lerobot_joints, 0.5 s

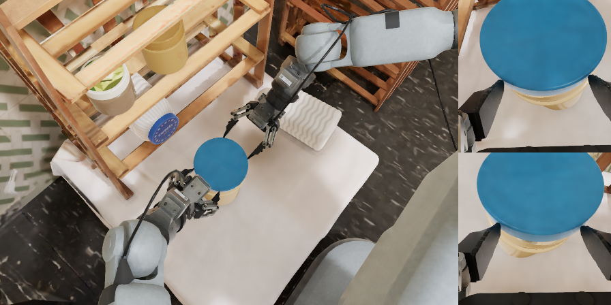R joints -30 30 -29 96 19 -2 -45, 423 -105 187, 17 70 -70, 97 -1 23, 77. L joints 29 -43 30 -98 -12 13 43, 424 12 183, 16 -70 -70, -97 1 -22, 77. Camera 179 222 1057, 26 -32 -91, -77 -63 0
{"right_j1.pos": -29.7, "right_j2.pos": 30.4, "right_j3.pos": -28.7, "right_j4.pos": 96.2, "right_j5.pos": 18.6, "right_j6.pos": -2.0, "right_j7.pos": -44.7, "right_grip.pos": 77, "left_j1.pos": 28.7, "left_j2.pos": -43.4, "left_j3.pos": 29.6, "left_j4.pos": -97.9, "left_j5.pos": -12.5, "left_j6.pos": 12.8, "left_j7.pos": 43.3, "left_grip.pos": 77}

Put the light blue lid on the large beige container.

{"right_j1.pos": -29.4, "right_j2.pos": 33.2, "right_j3.pos": -29.3, "right_j4.pos": 92.2, "right_j5.pos": 18.1, "right_j6.pos": -1.0, "right_j7.pos": -45.8, "right_grip.pos": 76, "left_j1.pos": 28.4, "left_j2.pos": -45.9, "left_j3.pos": 30.2, "left_j4.pos": -93.7, "left_j5.pos": -12.2, "left_j6.pos": 11.3, "left_j7.pos": 44.0, "left_grip.pos": 76}
